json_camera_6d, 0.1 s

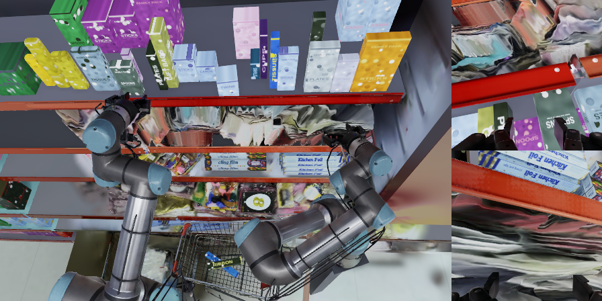R 434 -85 1320, -18 -42 89, -96 29 -6, 88. L -294 -175 1097, 7 -47 88, -99 -14 0, 54. Camera 1556, -10 -50 -86
{"right": {"position": [0.434, -0.085, 1.320], "rotation": [0.230, 0.860, 0.455, -0.957, 0.285, -0.055], "gripper": 0.088}, "left": {"position": [-0.294, -0.175, 1.097], "rotation": [-0.126, 0.871, 0.475, -0.990, -0.144, 0.000], "gripper": 0.054}}

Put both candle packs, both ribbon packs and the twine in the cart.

{"right": {"position": [0.434, -0.085, 1.320], "rotation": [0.230, 0.860, 0.455, -0.957, 0.285, -0.055], "gripper": 0.088}, "left": {"position": [-0.313, -0.241, 1.062], "rotation": [-0.058, 0.824, 0.564, -0.998, -0.040, -0.045], "gripper": 0.054}}
